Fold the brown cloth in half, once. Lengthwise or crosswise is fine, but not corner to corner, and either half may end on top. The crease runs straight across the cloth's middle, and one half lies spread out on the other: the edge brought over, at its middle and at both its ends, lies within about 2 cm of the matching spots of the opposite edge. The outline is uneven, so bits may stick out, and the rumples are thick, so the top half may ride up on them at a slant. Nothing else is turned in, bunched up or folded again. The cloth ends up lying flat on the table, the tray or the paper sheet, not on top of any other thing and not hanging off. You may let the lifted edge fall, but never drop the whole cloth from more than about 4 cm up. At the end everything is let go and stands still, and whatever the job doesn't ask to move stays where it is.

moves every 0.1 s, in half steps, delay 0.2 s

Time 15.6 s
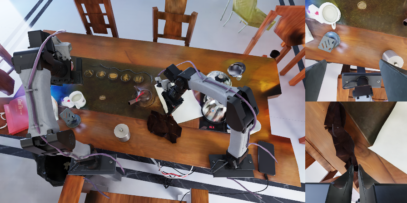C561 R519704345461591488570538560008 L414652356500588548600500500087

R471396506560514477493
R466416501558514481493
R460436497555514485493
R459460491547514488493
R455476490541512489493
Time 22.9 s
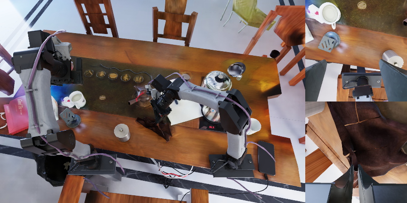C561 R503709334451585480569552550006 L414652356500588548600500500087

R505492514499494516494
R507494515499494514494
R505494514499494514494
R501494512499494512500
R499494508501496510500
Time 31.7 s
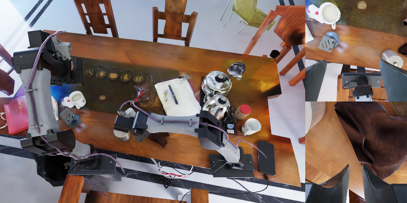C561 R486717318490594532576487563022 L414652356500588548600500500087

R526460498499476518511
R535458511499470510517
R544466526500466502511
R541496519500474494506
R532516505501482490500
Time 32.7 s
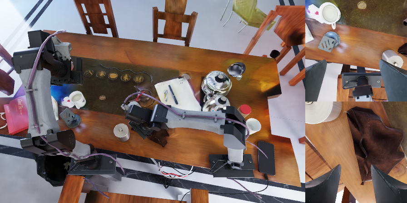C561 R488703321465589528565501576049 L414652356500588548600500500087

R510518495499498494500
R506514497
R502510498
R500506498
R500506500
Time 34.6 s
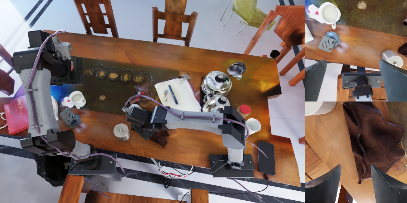C561 R491707320469591527564499577049 L414652356500588548600500500087

R511504511488492501486
R522510522476484504486
R530516531465478505478
R532516531463474507486
R523520518461468509480
R519532508457466508487
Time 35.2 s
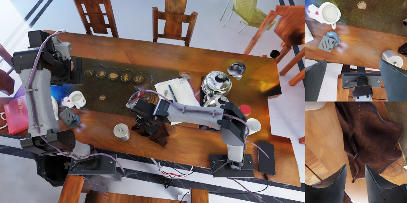C561 R495709325468594515561508579026 L414652356500588548600500500087

R512546495457470505489
R501544490462474503495
R489530485473480506493
R479516490483486511500
R476502498493492513500
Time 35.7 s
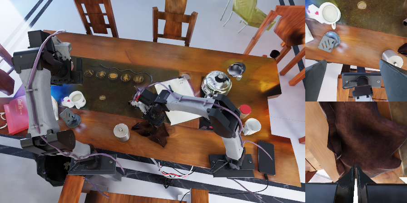C561 R500720327470594486552529581001 L414652356500588548600500500087

R476502504497496512500
R482506503499496508500
R488510501500498506500
R490510499500498506500
R492512495
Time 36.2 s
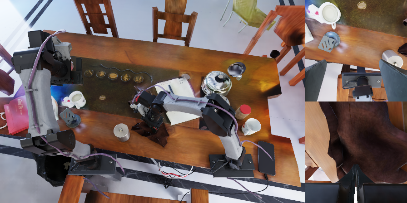C561 R498724326468593480548534581000 L414652356500588548600500500087

R497508492500498502514
R497502494500498500512
R496496496502498498520
R494494498504498498511
R492492497506498497519
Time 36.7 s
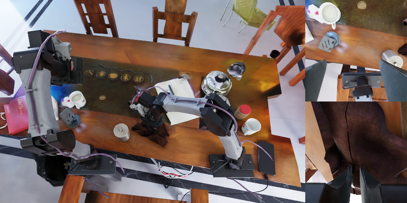C561 R498726326467592481548534581014 L414652356500588548600500500087

R490490497508500497513
R488490499508500497520
R492492501510498497515
R494494501510498495522
R500500506513498493515
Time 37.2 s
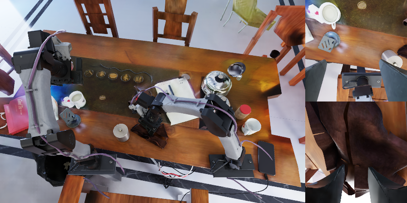C561 R496724325467593481548533581039 L414652356500588548600500500087

R497498508513500493520
R499500510515500493515
R501490512517502493512
R505478512516504495509
R505458512522504498507
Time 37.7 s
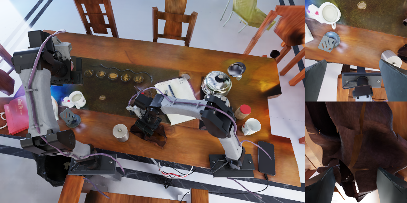C561 R495723323468593483547531583060 L414652356500588548600500500087

R501438514528506500507
R493422509540506505496
R480410504547506512500
R470406496551506514488
R468412493555508517492
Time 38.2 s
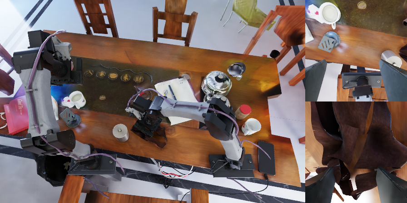C561 R495720323472596495548518586060 L414652356500588548600500500087

R480434504541508513495
R495452514525510508500
R503462518515508507500
R503464518511508507500
R501464514507506509500
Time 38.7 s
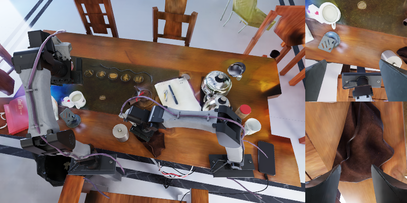C561 R490712319467593516546501589050 L414652356500588548600500500087

R499462512507504509500
R499466510505504508500
R499474508503502506500
R500488504
hold
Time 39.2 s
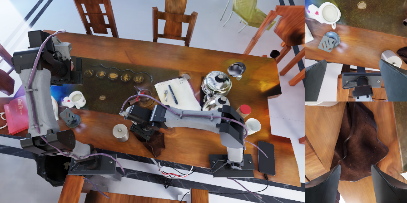C561 R490708321465592520548499588050 L414652356500588548600500500087

hold
hold
R502506498488506503495
R504508494475514508495
R507512489465518511492
R508512481457518512495
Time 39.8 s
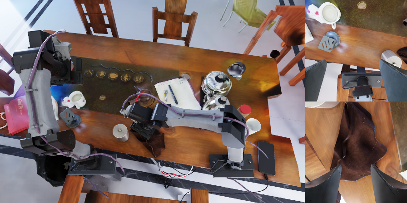C561 R490707322465591520550501586047 L414652356500588548600500500087

R502508472455518514492
R499506468453518516495
R499506466452516518493
R499506464450516518495
R499510462450512518493
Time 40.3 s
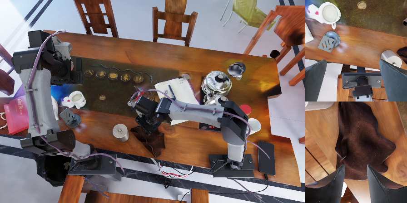C561 R492711322460592505562523575035 L414652356500588548600500500087

R497512460448508518495
R493516457455500516500
R490518457459494515500
R487524459467492511500
R489532463471490506500
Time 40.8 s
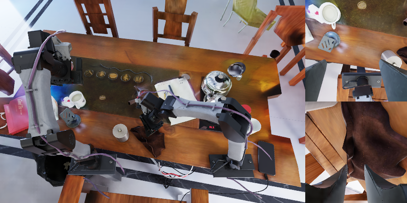C561 R492713319450586487565547560028 L414652356500588548600500500087

R493540465478492500500
R495546469482494497500
R498546474486496495500
R498544472487494493500
R500540474489494493495
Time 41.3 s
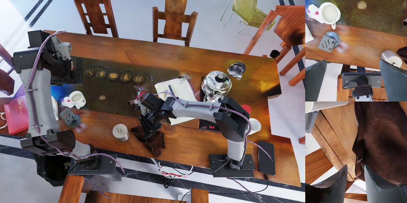C561 R489714316444580479560556557028 L414652356500588548600500500087

R502536478489494493495
R502532478490494495495
R502530478490494495500
R502530478490494495500
R502530478491494493500
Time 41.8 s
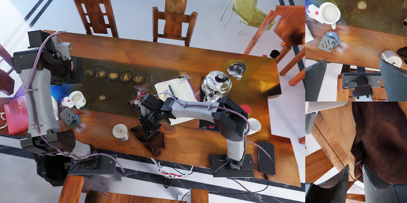C561 R489716316445580479561557556022 L414652356500588548600500500087

R502528480490496495500
R501516486494496498500
R501506492496498500495
R500500496498498500495
R500500498500500500492
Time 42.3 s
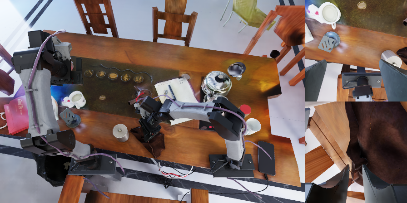C561 R489719314447581474561557554020 L414652356500588548600500500087

R500502500500500500493
R500502500500500500494
R500502500500500500495
R500502500500500500495
R500500502500500500495
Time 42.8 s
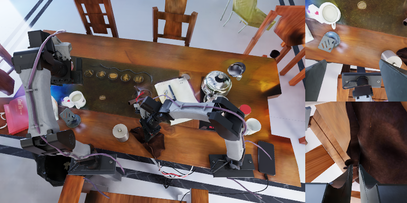C561 R489719314447580474561558554010 L414652356500588548600500500087

R500502502500500500495
R500500502500500500506
hold
hold
R502490504507500493500
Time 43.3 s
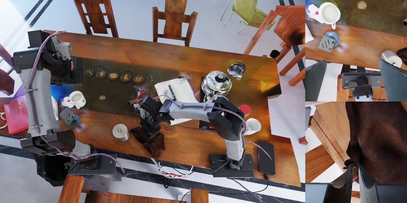C561 R489719314447580473561558554009 L414652356500588548600500500087

R503482508513502485500
R501470518522500482500
R489460531532500483500
R486458545536496483500
R488460551538492483500
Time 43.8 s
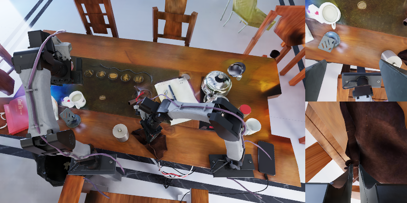C561 R492718312456586474566550556009 L414652356500588548600500500087

R487468555535488487500
R490474553533486489500
R490478547529488492500
R491480535522490496500
R491480531520490498500
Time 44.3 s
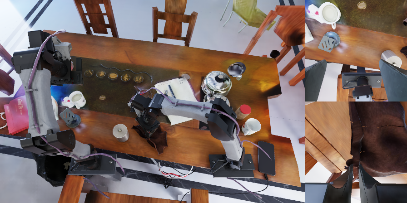C561 R492714318469594485568533566009 L414652356500588548600500500087

R491480531518488496500
R491478533518488496500
R491480535518488497500
R492480529516490499500
R492480523514494501500
